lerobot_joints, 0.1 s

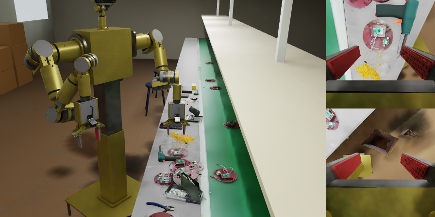R joints -57 84 -108 115 24 -143 -148, 417 -434 272, 1 -1 -100, -1 -100 1, 83. L joints -118 -106 140 -80 -13 110 -11, 440 142 119, 0 0 -100, -70 -72 0, 83. Torso joints 319. Base. Camera 1416 -1088 855, -62 71 -34, 75 66 0
{"right_j1.pos": -56.7, "right_j2.pos": 83.8, "right_j3.pos": -108.2, "right_j4.pos": 115.3, "right_j5.pos": 24.1, "right_j6.pos": -143.1, "right_j7.pos": -147.7, "right_grip.pos": 100, "left_j1.pos": -118.3, "left_j2.pos": -105.5, "left_j3.pos": 140.4, "left_j4.pos": -80.2, "left_j5.pos": -13.3, "left_j6.pos": 109.6, "left_j7.pos": -11.2, "left_grip.pos": 100, "t1.pos": 319.4, "forward.pos": 0.0, "left.pos": 0.0, "turn_left.pos": 0.0}

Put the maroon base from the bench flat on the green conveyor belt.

{"right_j1.pos": -56.7, "right_j2.pos": 83.8, "right_j3.pos": -108.2, "right_j4.pos": 115.3, "right_j5.pos": 24.1, "right_j6.pos": -143.1, "right_j7.pos": -147.7, "right_grip.pos": 100, "left_j1.pos": -118.2, "left_j2.pos": -105.5, "left_j3.pos": 140.4, "left_j4.pos": -80.2, "left_j5.pos": -13.3, "left_j6.pos": 109.6, "left_j7.pos": -11.2, "left_grip.pos": 100, "t1.pos": 319.4, "forward.pos": 9.8, "left.pos": 1.8, "turn_left.pos": -0.9}
